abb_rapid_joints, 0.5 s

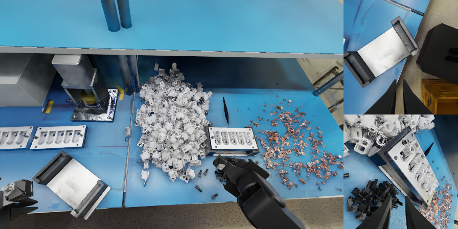R joints -44 48 68 -87 -23 -6 49, 536 -307 73, 70 -12 -70, 51 -59 62, 20. L joints 56 -47 -65 88 67 -34 -68, 452 205 133, 11 -32 -94, -94 -34 0, 9. Camera 432 -68 553, 50 -10 -86, -7 -99 8
T_ROB_R: MoveAbsJ [-44.0,48.0,68.1,-87.5,-22.8,-6.4,49.3], vmax, fine, tool0;
T_ROB_R: g_MoveTo 19.8;
T_ROB_L: MoveAbsJ [55.9,-47.2,-65.0,88.1,66.6,-33.7,-67.8], vmax, fine, tool0;
T_ROB_L: g_MoveTo 9.2;

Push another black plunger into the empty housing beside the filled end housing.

T_ROB_R: MoveAbsJ [-51.1,47.9,73.7,-90.0,-23.0,9.9,57.8], vmax, fine, tool0;
T_ROB_R: g_MoveTo 20.2;
